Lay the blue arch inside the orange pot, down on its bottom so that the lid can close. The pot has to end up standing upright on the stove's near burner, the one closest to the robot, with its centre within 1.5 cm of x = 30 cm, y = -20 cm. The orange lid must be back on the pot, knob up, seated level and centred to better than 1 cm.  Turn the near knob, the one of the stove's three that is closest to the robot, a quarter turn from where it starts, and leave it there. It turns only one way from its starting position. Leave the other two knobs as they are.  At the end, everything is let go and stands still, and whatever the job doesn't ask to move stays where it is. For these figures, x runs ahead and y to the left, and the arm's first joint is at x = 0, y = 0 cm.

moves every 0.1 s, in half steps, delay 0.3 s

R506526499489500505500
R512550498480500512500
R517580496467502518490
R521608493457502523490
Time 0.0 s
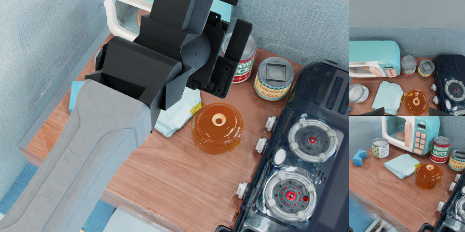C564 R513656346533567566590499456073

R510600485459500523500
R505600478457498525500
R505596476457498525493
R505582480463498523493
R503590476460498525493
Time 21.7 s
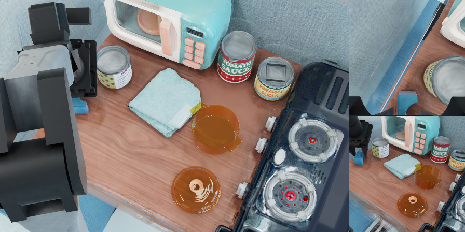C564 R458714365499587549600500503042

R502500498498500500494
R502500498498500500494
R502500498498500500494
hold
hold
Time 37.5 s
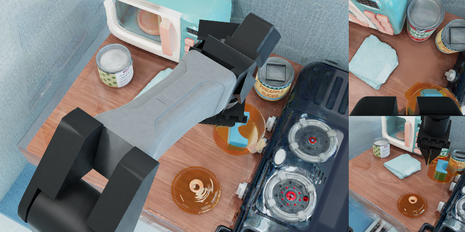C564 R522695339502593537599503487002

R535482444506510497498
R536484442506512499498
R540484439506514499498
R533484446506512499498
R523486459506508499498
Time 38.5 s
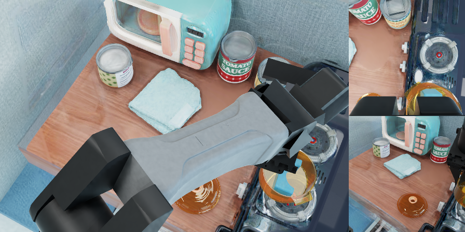C564 R541694320513593535593501464002

R499510494508496499498
R502512496508496497498
R508512499509496495498
R510514499509496495498
R508510501509496495498
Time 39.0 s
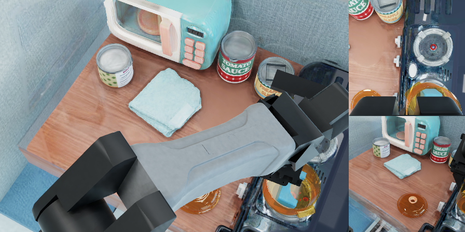C564 R541696317512593534592502462002

R508506501509498495498
R506504501508498497498
R506504501508498497498
R506502501508498497498
R506502501508498497498
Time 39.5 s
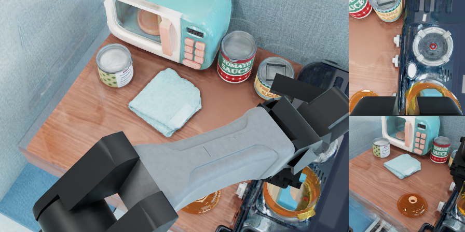C564 R542697317513593534593501462002

R504502501508498497498
R504498502506498497498
R502496502
R502494502
R500494500
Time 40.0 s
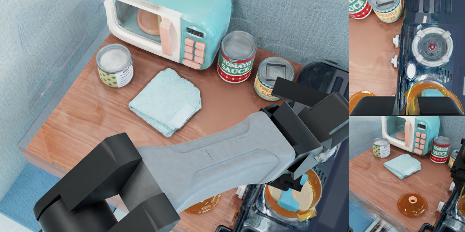C564 R542698317513592537593502463002

R498494500
R498494500
R498494500
R498494500
R498496500
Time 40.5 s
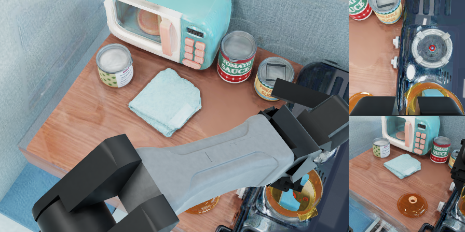C564 R542698317514591538593501463002

hold
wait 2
R498498500500500502519
R498498500500500502519
R498498500498500502517
hold
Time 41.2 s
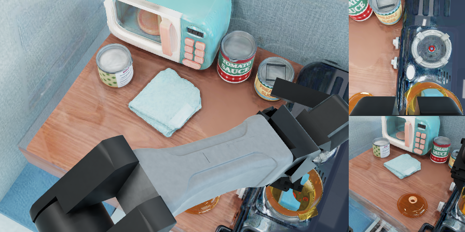C564 R542698317514591538593501463003

hold
hold
hold
hold
R506476503
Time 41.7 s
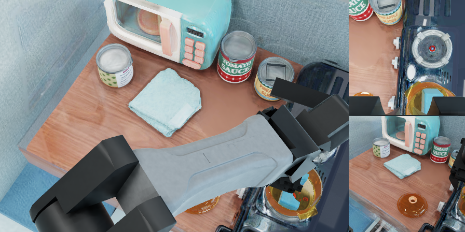C564 R542698317514591538593502463020

R511456505
R507446507
R496450503
R462474499
R438488498
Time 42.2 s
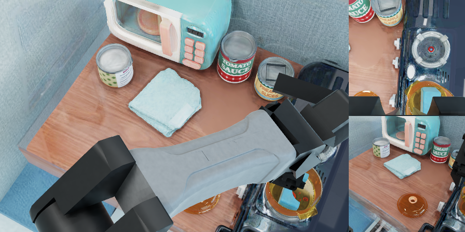C564 R544692318514591539593501463020

R417506500
R404528494493502505500
R409542488489506507500
R423552490483508506516
R438552492481508504516
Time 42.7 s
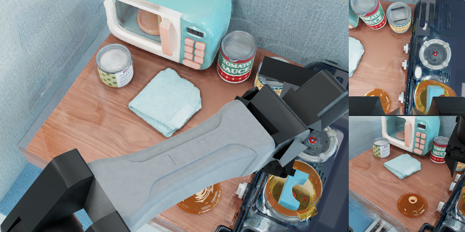C564 R533688319513590540594502466020

R449552491481508504509
R461546491484508500500
R481534493488508496500
R486530496490508497509
R490528497493508495509
